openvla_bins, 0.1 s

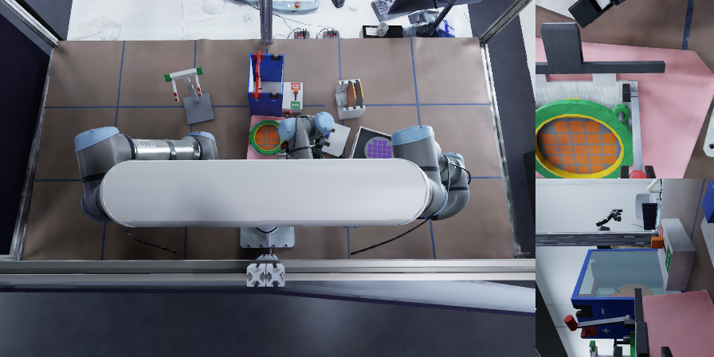R 195 -165 1564, -56 -81 18, 1 21 98, 36. L 73 -142 1445, -43 19 88, 0 98 -21, 16. Camera 1607, -1 -21 -98

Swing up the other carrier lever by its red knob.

128 128 128 128 128 128 103 129 128 128 128 125 129 0
